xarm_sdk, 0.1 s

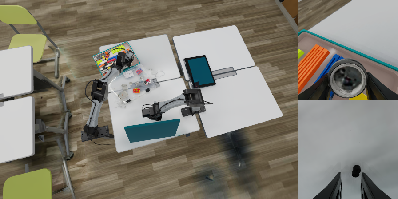R 9 -73 22, -10 6 -99, -44 -90 -1, 28. L 573 3 55, 65 -52 -55, -69 -71 -14, 50. Camera -166 31 1160, 28 -9 -96, -23 -97 2
right.set_servo_cartesian([8.6, -72.9, 21.8, -179.5, 6.4, -26.0])
right.set_gripper_position(243)
left.set_servo_cartesian([572.7, 3.3, 55.2, -165.4, -55.6, -56.1])
left.set_gripper_position(431)

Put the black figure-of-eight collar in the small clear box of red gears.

right.set_servo_cartesian([7.7, -83.4, 11.7, -180.9, 5.7, -26.6])
right.set_gripper_position(248)
left.set_servo_cartesian([569.5, 5.5, 43.1, -165.9, -54.2, -56.1])
left.set_gripper_position(394)
